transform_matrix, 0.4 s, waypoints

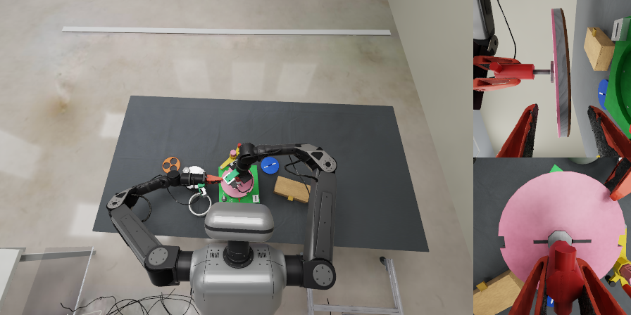R 362 5 253, -12 16 -98, 77 64 1, 22. L 368 99 183, 0 -100 -1, 0 1 -100, 44. Camera 78 5 1225, 37 1 -93, 3 -100 0
right matrix: -0.632 0.766 -0.120 0.362 0.749 0.643 0.157 0.005 0.197 0.009 -0.980 0.253; gripper: 0.022
left matrix: -1.000 0.004 -0.002 0.368 0.002 0.006 -1.000 0.099 -0.004 -1.000 -0.006 0.183; gripper: 0.044

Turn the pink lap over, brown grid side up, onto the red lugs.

right matrix: -0.632 0.765 -0.120 0.362 0.749 0.643 0.156 0.005 0.197 0.009 -0.980 0.253; gripper: 0.001
left matrix: -1.000 0.006 -0.008 0.365 0.008 0.003 -1.000 0.052 -0.006 -1.000 -0.003 0.186
